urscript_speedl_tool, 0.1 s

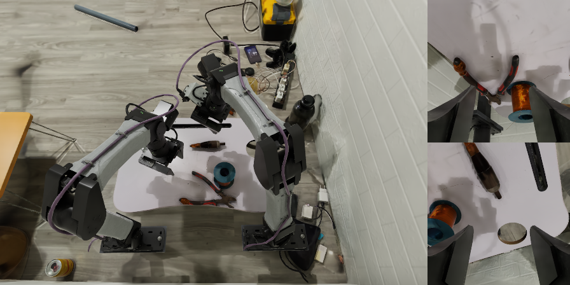R 2 706 437, -25 96 13, 39 -2 92, 67. L -144 757 305, 0 100 1, 41 -1 91, 62. Camera 864, -1 89 45, 100 2 0

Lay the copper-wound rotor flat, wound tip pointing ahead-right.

speedl(in_tool([0.053, -0.033, 0.059, 0.07, -0.27, -0.34]), a=5) # right
rq_move(74) # right
speedl(in_tool([0.121, -0.043, -0.048, -0.01, -0.01, -0.26]), a=5) # left
rq_move(50) # left
